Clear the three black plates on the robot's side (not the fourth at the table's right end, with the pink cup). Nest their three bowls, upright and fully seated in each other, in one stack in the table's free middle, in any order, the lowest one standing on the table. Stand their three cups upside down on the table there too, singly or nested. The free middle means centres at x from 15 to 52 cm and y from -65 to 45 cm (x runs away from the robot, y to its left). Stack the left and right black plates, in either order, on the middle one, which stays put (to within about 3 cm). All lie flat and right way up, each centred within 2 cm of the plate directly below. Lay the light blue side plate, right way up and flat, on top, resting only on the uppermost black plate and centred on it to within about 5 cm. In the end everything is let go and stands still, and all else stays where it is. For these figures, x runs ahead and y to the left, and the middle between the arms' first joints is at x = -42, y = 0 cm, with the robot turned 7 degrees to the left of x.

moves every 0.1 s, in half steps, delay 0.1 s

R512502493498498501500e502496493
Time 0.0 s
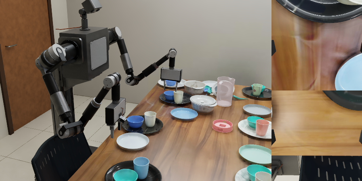C520 R475687595498600500464500407082e424682602 L569698785498600501594502465082e500677781

R544508481496490500500e509484473 L498502494
R576518464493482498500e516472451 L498502494
R596530448492482501500e518460435 L499502496
R597538435493486503500e518450425
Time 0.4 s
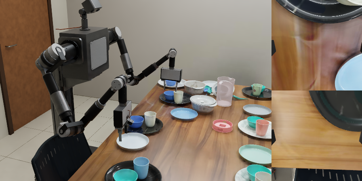C520 R487690589500600496473496404082e425678595 L569698785498600501594502465082e500677781

R586542427493490505500e516444423
R566544421493496505500e510446430
R546536431e505456447
R521522454499502503500e502472467
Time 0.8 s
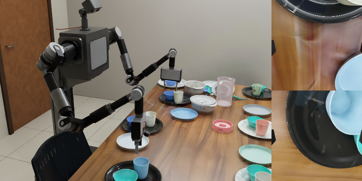C520 R505700574499600492479492403082e428669581 L569698785498600501594502465082e500677781

R506506483e502488489
hold
hold
hold
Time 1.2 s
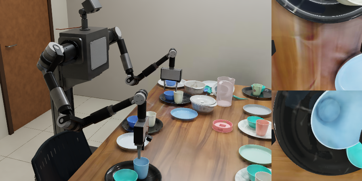C520 R507702569499600491478491403082e428666577 L569698785498600501594502465082e500677781

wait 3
R507508502500500500460
R512514504500500500460
R510518505501500502478
R508520503501500502489
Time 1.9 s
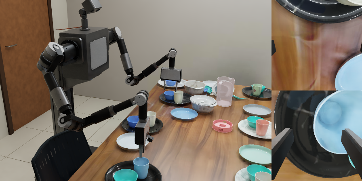C520 R508703570498600491478491403043e429666578 L569698785498600501594502465082e500677781

R503522503
R500522500
R499522498
R497524499
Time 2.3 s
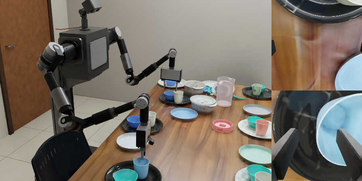C520 R509707570498600491477491403036e429666579 L569698785498600501594502465082e500677781

R498514501501500502464
R498504501501500502464
R500500500500500500491
hold
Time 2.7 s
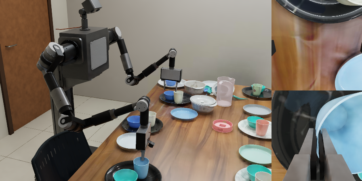C520 R509710569498600491477491403001e428667579 L569698785498600501594502465082e500677781

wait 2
R503488503
R506476504
R506472504
R506472504
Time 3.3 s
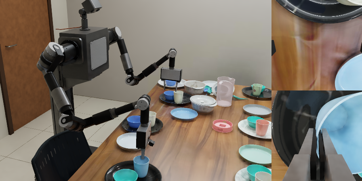C520 R509708570497600492477491403002e429666579 L569698785498600501594502465082e500677781

R506474504
R507474506
R506472504
R506472504
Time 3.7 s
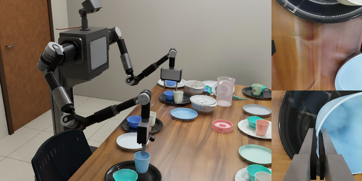C520 R510702571497600492477491403002e432664579 L569698785498600501594502465082e500677781

R505484502
R503496501
hold
hold
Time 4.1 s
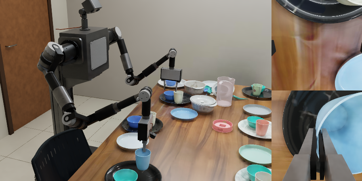C520 R511699571497600492477491403002e434663579 L569698785498600501594502465082e500677781

hold
R513498518506498498499e507502508
R549492567523496487499e523506526
R592476630544492475499e540510549
R619448684562490466499e554512574
R632412722579490459499e561512592
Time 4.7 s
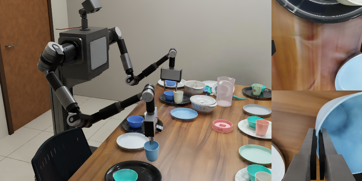C520 R525694591511598516482517403001e440664587 L569698785498600501594502465082e500677781

R629372738591492457499e563510609
R613336729596494461500e561504616
R590316697597496467500e552498615
R567312652593498473500e543494608
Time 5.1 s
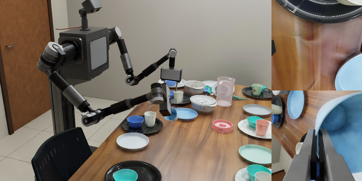C520 R552664639535558573502578437001e453665608 L569698785498600501594502465082e500677781

R546332609582498479500e532492595
R528370568563498487500e521492573
R512426536536498495500e513494544
R504474511513500499500e504498516
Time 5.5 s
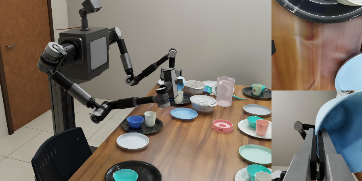C520 R561632660539508592515598486001e459664626 L569698785498600501594502465082e500677781

R501496504
hold
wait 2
L510498494499502496500e503500501
L533492475495506487500e504500505
